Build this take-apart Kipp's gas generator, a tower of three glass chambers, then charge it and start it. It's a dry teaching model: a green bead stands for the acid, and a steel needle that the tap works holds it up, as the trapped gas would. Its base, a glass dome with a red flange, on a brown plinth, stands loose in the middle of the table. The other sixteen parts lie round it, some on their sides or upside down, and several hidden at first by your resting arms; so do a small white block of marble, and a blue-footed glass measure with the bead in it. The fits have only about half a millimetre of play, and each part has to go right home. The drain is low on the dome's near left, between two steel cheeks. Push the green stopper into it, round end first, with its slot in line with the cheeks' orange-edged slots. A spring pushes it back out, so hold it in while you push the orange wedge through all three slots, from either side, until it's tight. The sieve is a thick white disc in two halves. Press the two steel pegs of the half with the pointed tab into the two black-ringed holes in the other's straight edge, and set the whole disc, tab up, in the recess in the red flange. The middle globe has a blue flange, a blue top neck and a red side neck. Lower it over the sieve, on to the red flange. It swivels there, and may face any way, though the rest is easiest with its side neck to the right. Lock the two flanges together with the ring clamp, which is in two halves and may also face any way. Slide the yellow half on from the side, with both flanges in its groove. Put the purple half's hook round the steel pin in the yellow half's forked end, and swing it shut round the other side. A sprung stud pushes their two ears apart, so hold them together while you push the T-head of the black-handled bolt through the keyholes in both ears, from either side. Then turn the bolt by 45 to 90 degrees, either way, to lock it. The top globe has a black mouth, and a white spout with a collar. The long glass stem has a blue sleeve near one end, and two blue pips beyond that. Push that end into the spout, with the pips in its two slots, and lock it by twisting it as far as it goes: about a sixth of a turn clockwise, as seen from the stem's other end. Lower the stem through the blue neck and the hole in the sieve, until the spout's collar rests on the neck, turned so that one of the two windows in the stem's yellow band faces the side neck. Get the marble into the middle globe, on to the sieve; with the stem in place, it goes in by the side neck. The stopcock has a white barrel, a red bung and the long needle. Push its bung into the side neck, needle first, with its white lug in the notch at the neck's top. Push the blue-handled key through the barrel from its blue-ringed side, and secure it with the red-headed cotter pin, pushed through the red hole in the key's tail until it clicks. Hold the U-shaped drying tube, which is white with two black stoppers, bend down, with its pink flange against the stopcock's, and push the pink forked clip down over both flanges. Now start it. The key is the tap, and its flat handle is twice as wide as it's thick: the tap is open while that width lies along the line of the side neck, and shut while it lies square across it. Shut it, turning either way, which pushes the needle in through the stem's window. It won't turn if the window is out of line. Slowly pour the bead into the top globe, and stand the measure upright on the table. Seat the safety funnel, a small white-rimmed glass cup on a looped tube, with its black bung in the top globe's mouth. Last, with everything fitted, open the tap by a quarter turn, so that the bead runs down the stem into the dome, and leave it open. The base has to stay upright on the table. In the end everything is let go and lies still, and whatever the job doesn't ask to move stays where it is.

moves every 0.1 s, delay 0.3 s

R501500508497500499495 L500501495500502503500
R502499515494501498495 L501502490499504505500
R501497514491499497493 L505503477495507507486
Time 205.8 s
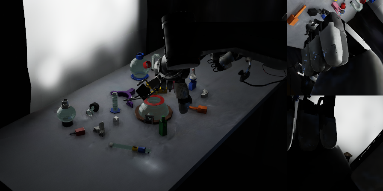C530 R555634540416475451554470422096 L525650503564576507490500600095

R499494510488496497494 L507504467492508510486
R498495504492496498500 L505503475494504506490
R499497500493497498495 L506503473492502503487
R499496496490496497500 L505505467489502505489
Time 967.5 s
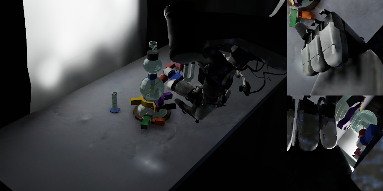C530 R553660518425502433536417458085 L522640496409532525537590522054

R499505501
R499502500
hold
hold
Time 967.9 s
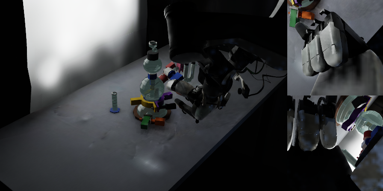C530 R553662518424503435533416457085 L522640496409532525537590522054

hold
hold
hold
hold
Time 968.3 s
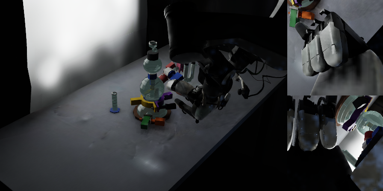C530 R553662518424503435533416457085 L522640496409532525537590522054

hold
hold
hold
hold
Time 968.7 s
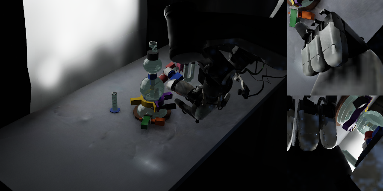C530 R553663518424503435533416457085 L522640496409532525537590522054

hold
hold
hold
hold
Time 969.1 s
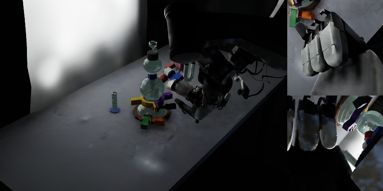C530 R553663518424503435533416457085 L522640496409532525537590522054

done
